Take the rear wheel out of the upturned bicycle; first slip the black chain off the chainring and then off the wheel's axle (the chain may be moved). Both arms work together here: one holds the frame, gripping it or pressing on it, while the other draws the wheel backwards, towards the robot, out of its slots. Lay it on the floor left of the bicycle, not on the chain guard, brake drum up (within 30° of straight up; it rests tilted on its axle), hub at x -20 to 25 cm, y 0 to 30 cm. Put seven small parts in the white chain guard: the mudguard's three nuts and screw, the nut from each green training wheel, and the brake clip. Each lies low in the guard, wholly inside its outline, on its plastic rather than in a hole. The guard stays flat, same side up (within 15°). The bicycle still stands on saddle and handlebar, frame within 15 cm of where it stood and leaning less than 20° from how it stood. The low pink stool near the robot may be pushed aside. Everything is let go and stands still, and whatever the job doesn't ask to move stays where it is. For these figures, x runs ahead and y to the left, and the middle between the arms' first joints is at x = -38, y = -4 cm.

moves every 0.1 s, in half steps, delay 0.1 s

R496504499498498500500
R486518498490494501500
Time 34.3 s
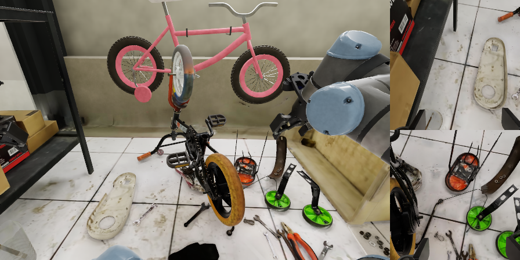C527 R569577393494589546598497518088 L376571361492587549598499519088

R473536494479486503500
R455558490467478506500
R440576484454470512500
R424590478445464519500
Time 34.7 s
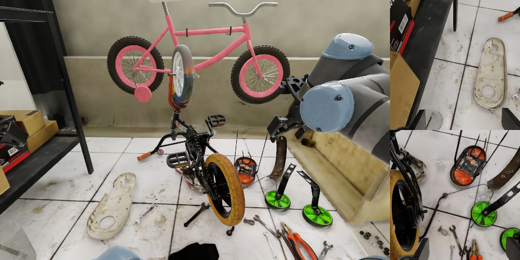C527 R566581392491592538597500523088 L376571361492587549598499519088

R411598474436460528500
R401596471430460539500
R395588474427460549500
R391576482427466561500
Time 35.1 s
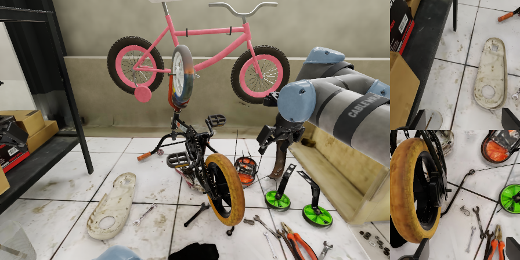C527 R556592389478597511592517536088 L376571361492587549598499519088

R394558496430472569500
R399542515437480578500
R409526534445490581500
R420514556453500582500
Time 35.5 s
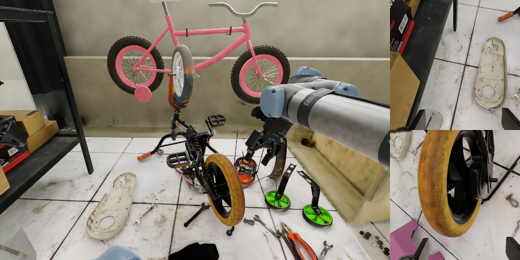C527 R543600387453586479577552537088 L376571361492587549598499519088

R434506572459508579500
R450500584468514574500
R464498586475518565500
R479498580481518552500
